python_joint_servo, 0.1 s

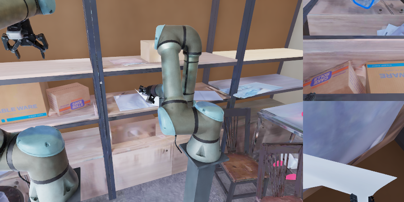R joints 74 -46 133 -245 -58 26, 617 -195 97, 90 30 -32, -6 81 58, 9. L joints 72 -126 113 -103 -82 -15, 375 367 408, 44 1 -90, 0 100 1, 87. Camera -538 142 545, 86 -31 -40, -34 -94 1
right.servo_j([1.296, -0.811, 2.317, -4.269, -1.021, 0.454])
right.gripper.move(0.009)
left.servo_j([1.256, -2.196, 1.970, -1.795, -1.430, -0.264])
left.gripper.move(0.087)

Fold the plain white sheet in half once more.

right.servo_j([1.253, -0.823, 2.316, -4.262, -0.948, 0.532])
right.gripper.move(0.000)
